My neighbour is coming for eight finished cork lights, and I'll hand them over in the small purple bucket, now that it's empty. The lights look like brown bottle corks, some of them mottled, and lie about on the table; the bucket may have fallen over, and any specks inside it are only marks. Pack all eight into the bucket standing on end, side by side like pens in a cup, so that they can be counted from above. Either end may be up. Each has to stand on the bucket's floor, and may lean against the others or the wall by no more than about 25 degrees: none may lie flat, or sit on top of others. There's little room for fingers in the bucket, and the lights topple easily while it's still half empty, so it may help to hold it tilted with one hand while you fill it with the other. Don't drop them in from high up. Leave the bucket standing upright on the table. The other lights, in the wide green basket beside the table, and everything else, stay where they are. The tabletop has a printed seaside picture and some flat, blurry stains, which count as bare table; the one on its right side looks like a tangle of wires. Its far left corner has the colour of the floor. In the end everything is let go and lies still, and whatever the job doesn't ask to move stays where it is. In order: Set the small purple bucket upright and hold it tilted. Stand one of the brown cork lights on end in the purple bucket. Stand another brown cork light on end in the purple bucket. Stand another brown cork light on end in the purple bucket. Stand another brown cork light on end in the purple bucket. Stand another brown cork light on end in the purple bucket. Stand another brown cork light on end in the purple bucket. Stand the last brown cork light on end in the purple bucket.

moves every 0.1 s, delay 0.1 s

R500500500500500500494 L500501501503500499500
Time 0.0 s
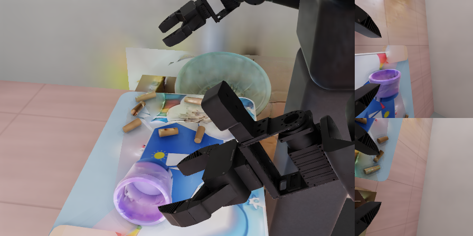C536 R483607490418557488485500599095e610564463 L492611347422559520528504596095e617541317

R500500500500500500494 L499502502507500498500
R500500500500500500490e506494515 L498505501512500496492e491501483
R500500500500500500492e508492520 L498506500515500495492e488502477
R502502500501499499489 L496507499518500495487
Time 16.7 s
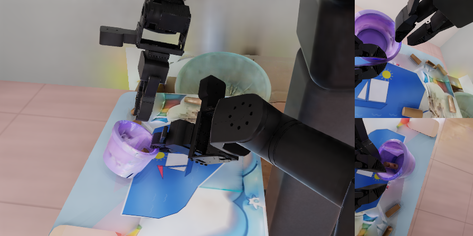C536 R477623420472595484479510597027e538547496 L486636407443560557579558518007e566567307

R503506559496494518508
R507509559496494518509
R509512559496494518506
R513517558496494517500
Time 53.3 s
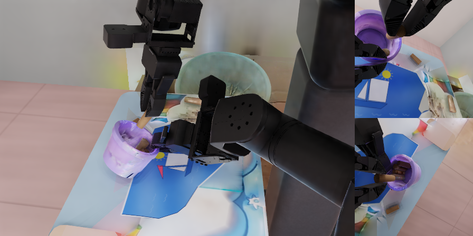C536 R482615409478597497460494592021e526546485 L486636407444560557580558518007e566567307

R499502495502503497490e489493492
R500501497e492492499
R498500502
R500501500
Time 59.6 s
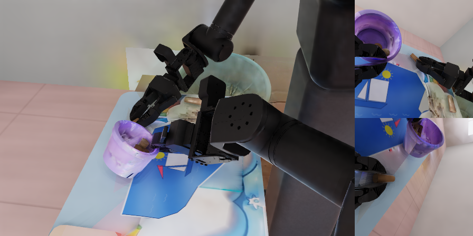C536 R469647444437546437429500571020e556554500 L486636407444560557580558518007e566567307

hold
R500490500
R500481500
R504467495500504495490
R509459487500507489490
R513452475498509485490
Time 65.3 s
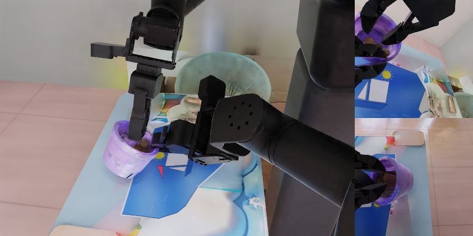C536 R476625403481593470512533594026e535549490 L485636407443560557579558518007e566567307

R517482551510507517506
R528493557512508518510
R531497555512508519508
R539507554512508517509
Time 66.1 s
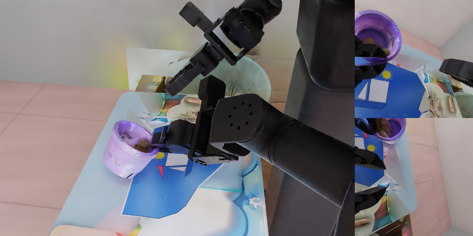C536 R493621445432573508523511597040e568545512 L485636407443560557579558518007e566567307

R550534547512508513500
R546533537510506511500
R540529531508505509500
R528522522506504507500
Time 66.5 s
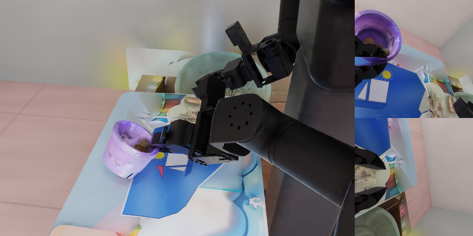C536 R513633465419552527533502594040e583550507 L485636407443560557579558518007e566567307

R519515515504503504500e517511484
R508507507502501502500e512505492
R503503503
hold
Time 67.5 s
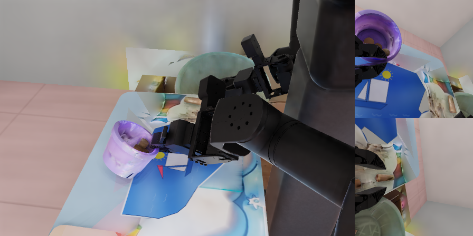C536 R519639471417546531535499594040e588555501 L485636407443560557579558518007e566567307

R488515505
R489513504500500500494
R491511504500500500494
R494506503500500501470
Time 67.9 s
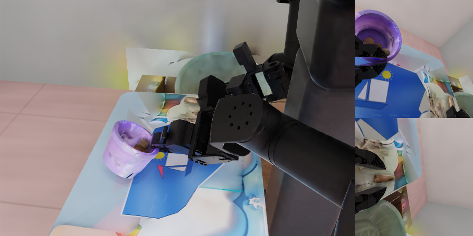C536 R514645472417546531535500594038e587557498 L485636407443560557579558518007e566567307

R498502502500500501472
R499500501500500500480
R500500500500500500489
R500500500500500500489
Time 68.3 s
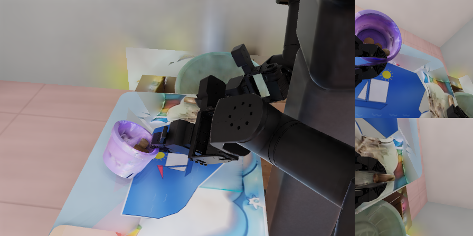C536 R513646473417546531535500594020e586558497 L485636407443560557579558518007e566567307

R500500500500500500489
R499491500
R499482500
R492473489496498497490
R486469478492497494490
R475468464486496492490
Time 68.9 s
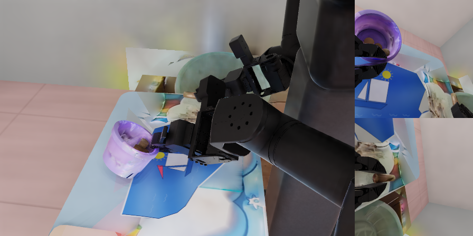C536 R512639470418550529534501594020e585553503 L485636407443560557579558518007e566567307

R470471454483495490490
R468470448481494490490
R469470448481494489490
R469471448481494489490
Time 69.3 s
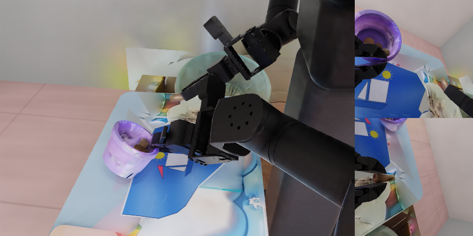C536 R502629451427568509529519594020e577547510 L485636407443560557579558518007e566567307

R469472446481494490490
R471475445481494489490
R472476442481494489490
R473478443482495490490
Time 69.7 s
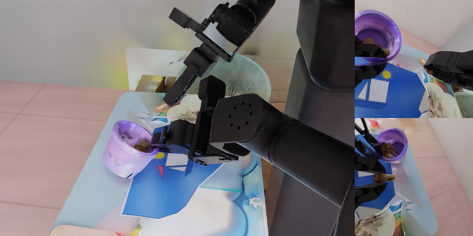C536 R493622432441579485527537589020e568546511 L485636407443560557579558518007e566567307

R475481443482495490490
R480487453485495491490
R482490461487496493490
R488494472491498495490
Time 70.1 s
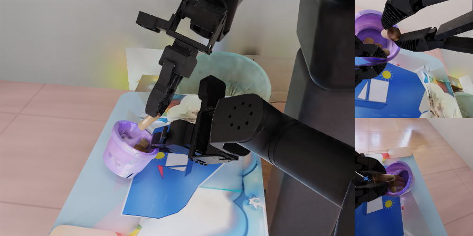C536 R484615406458580458528556578020e555550503 L485636407443560557579558518007e566567307

R491496481494499497490
R496498491497499498490
R498499499
hold
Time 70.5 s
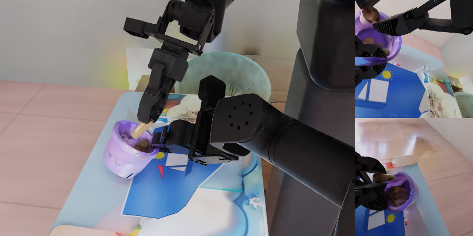C536 R481613399462578451530560574020e551552500 L485636407443560557579558518007e566567307

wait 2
R499502503504499498490
R498503505507498497490
R495503505509497496490
R496505507510496495490
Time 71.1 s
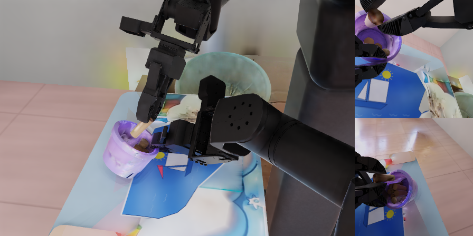C536 R481614401466583456530554579020e548551499 L485636407443560557579558518007e566567307

R494504507511496495490
R495505508511496495490
R490513503508496496490
R485523501506498497490
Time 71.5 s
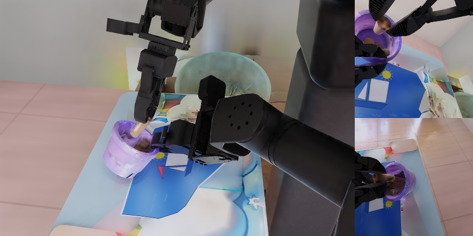C536 R479617404475591468529539588020e541550495 L485636407443560557579558518007e566567307

R486525500504499499490
R488523498
R491519498
R493516498
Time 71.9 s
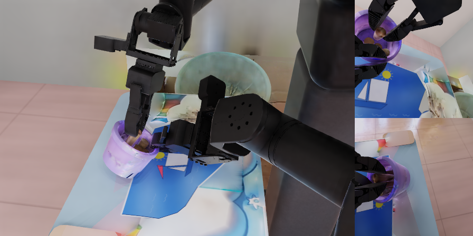C536 R474626404476593471528535590020e536551490 L485636407443560557579558518007e566567307

R494514499
R494513499
R496508499500500500514
R499503499500500500507
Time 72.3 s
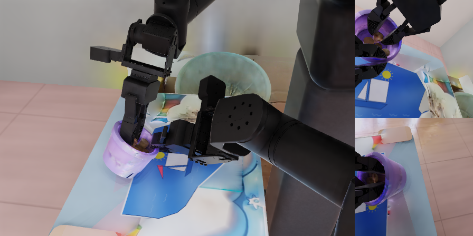C536 R471631403476593471528535590020e535552487 L485636407443560557579558518007e566567307

R500501499500500500505
hold
hold
hold
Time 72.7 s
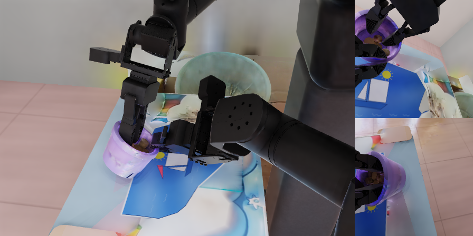C536 R471631403477593471528535589027e535552487 L485636407443560557579558518007e566567307

R505492501
R508483502
R513474504
R516470506500500501500
R525479525505502507500
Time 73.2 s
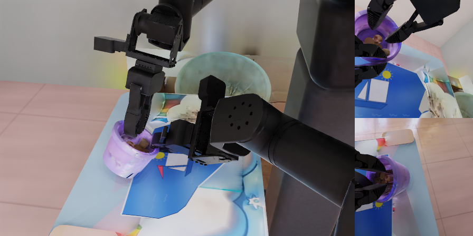C536 R475624405476593472528534590027e538551491 L485636407443560557579558518007e566567307

R533489543509503512500
R544499549511503513508
R546501548511503514508
R552506545511503513511
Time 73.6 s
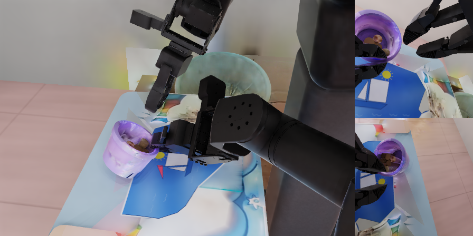C536 R484619420459590485527528592028e550549503 L485636407443560557579558518007e566567307

R554510544512503513507
R557514541511503513506
R558517541511503513500
R560521539512504512500
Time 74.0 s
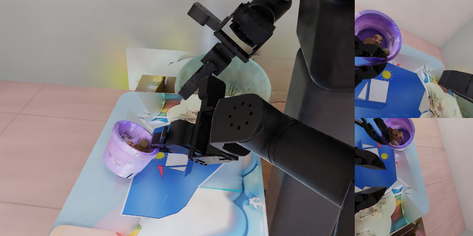C536 R504621441436576504526517595039e572545511 L485636407443560557579558518007e566567307

R561524539512504511500
R561526535512504511500
R560527533512504512500
R554526526510503510500
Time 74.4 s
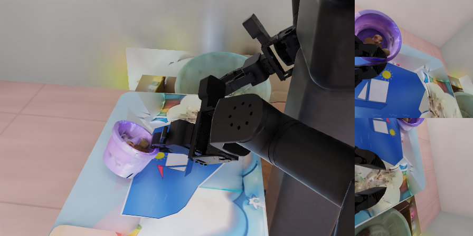C536 R526628457422559520530507595040e587547509 L485636407443560557579558518007e566567307

R547525523509502508500e534514473
R532517516507502506500e529510477
R524512514505502503500
R510505508502501502500
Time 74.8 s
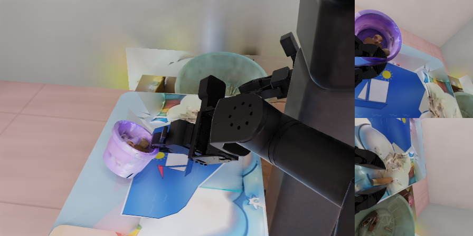C536 R542636464416548527531501595040e598553500 L485636407443560557579558518007e566567307

R504503504
hold
hold
hold
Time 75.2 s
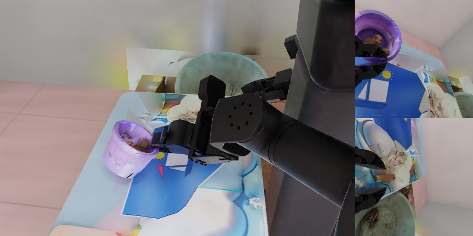C536 R545637465416546528532500595040e599554498 L485636407443560557579558518007e566567307

R497505502500498500500
R494510503500495500500
R491514504501495500500
R490517504501497500500
R491515503500498500494
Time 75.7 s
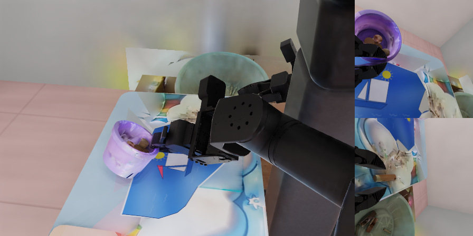C536 R543641466414546524527500596040e598554497 L485636407443560557579558518007e566567307

R492512503500499500494
R495507502501500500470
R498502500500500500472
R500500500500500500480
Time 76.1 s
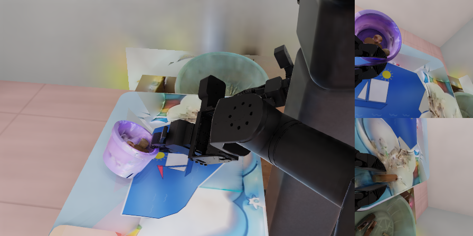C536 R539646467414546523526500597024e597557495 L485636407443560557579558518007e566567307

R500500500500500500492
R500500501500500500492
R500500500500500500492
R499490500
R499480500
R486468497499495497490
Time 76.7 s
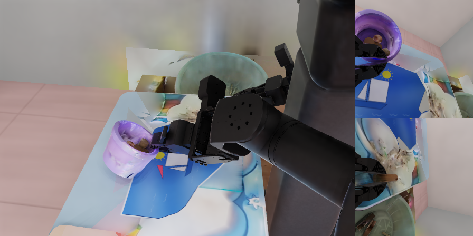C536 R539643467414546523526499597017e596554498 L485636407443560557579558518007e566567307

R473460492497490495490
R458454489496487493490
R451453484495484491490
R446453479497483490490
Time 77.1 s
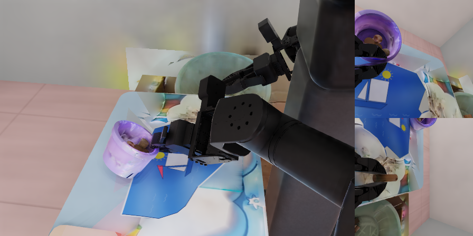C536 R528629464417555508510500600017e589540514 L485636407443560557579558518007e566567307

R446455475500483489490
R445457467502483487490
R444460463505482486490
R447466457508482487490
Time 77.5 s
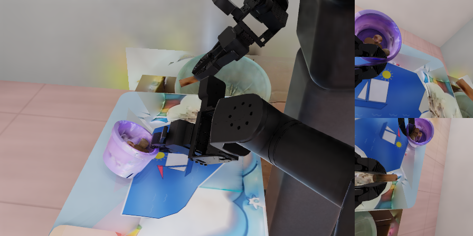C536 R511617456430571492488499599017e580523524 L486636407443560557579558518007e566567307

R450473455511484488490
R457483452514486488490
R461492453516487488490
R469501452517488487490
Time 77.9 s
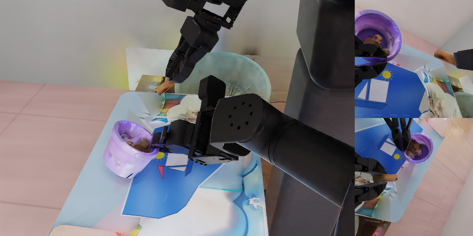C536 R493609435454589493461487591017e552536513 L486636407443560557579558518007e566567307

R473507454519490488490
R481511459518492489490
R486513465517493490490e441480436
R490511477513496493490e456474453
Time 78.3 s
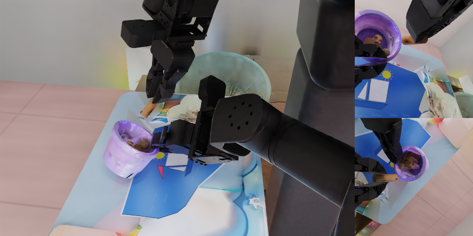C536 R485612416471595511445474580017e523542485 L486636407443560557579558518007e566567307

R489505488510497497490
R495503496505499499490
R498501499
Re497495500
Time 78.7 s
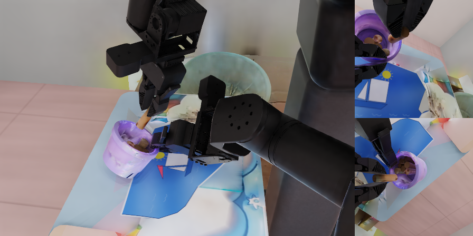C536 R483614411475595521441468574017e512536472 L486636407443560557579558518007e566567307

Re497495500
hold
hold
hold
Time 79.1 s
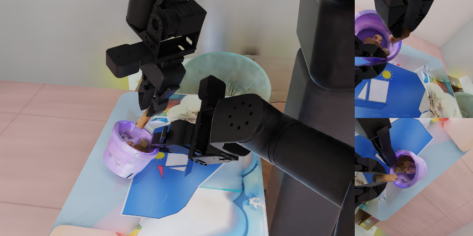C536 R482614411475595521441468574017e512535472 L486636407443560557579558518007e566567307

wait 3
R496507499
R492513499500499501490
R487521499501499502490e493493489
R486526498501500502490e492493485
R485520500502500503490
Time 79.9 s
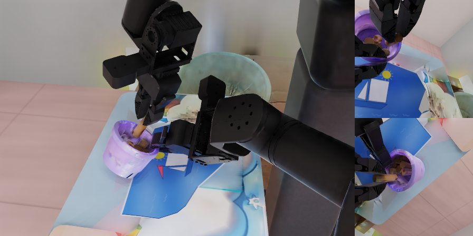C536 R479621410474594520441468574017e511534470 L486636407443560557579558518007e566567307

R490517500
R494515499
R496515500
R497513499
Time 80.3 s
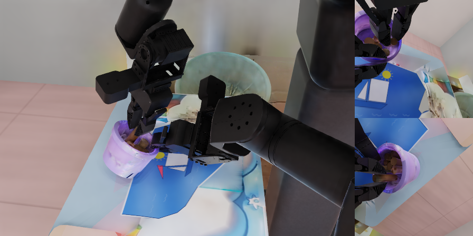C536 R475627410472594521442466574017e510534466 L486636407443560557579558518007e566567307

R497512499
R498508499501499500514
R500503500501499500507
hold
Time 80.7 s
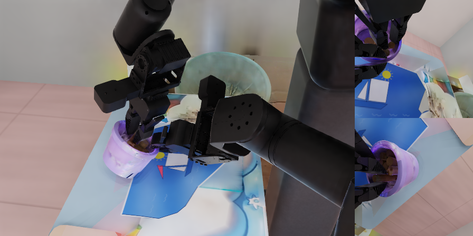C536 R474631410472594522442465574020e510535463 L486636407443560557579558518007e566567307

hold
hold
hold
R503492501
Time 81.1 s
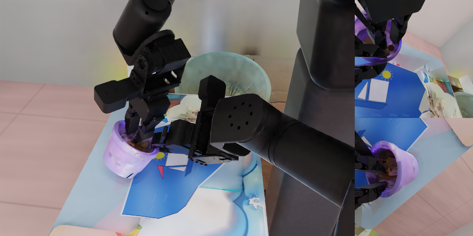C536 R474631410472593522442465573023e510535464 L486636407443560557579558518007e566567307

R506483501
R511476503496499500500
R513473506493498501500
R516479517486495503509
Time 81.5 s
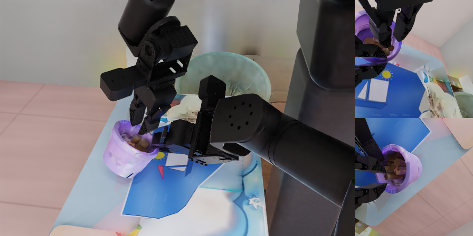C536 R477624412472594519441467573023e512534471 L486636407444560557580558518007e566567307

R520486523480492504509
R526489530478492504513
R528487527476491504509
R525489525479492504511
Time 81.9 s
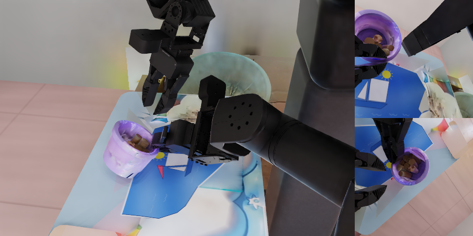C536 R485619422466593488434485573033e525530499 L486636407444560557580558518007e566567307

R521490522482493503508
R517494515487495502507
R512496513492497501500
R507498504496498500500
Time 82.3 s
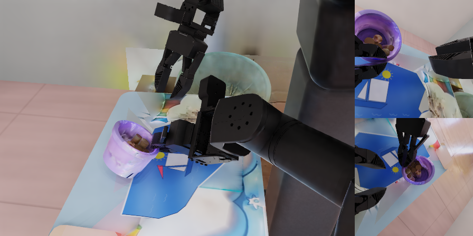C536 R492616430464586464427498568043e545523517 L486636407444560557580558518007e566567307

R502499503
R500499499
hold
hold
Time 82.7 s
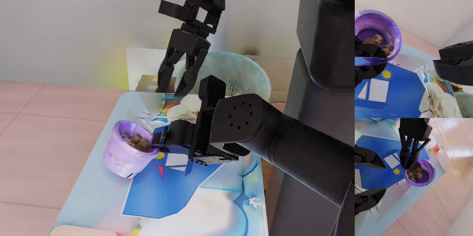C536 R494615431464585462426500568044e548522519 L486636407444560557580558518007e565567307

hold
L498499500500500497493
L496497499501500493493
L493495498503500490493
L492494498503500488493
L491494497503499488493
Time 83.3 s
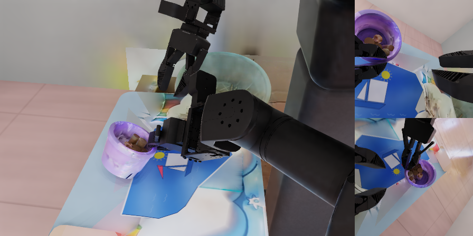C536 R494615431464585462426500568044e548522519 L484635407451564559586548519007e563567307

L490495497503499488493
L489495497503500488493
L489495497503500488493
L489496497502499489493
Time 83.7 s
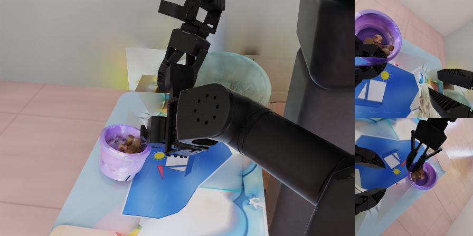C536 R494615431464585462427500568044e548522519 L481633406464570562593529521007e559567308

L489497498502499490493
L490497498502499492493
L490498498502499493493
L491498498502500493493
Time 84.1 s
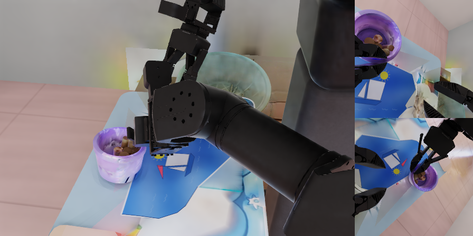C536 R494615431464585462427500568044e548522519 L479632406474572564596514522007e554568309

L492498498501500494493
L493499498501499495493
L493499499501499496493
L494499499501500497493
